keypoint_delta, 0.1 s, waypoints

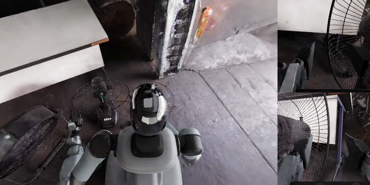R -54 1151 656, -69 -30 65, 69 -2 72, 49. L -479 1177 500, -17 -6 98, 98 -12 16, 48. Camera 1591, 0 87 50, 100 0 0

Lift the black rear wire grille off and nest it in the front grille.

R491497508504499502498499496 L498499513495499499504498500
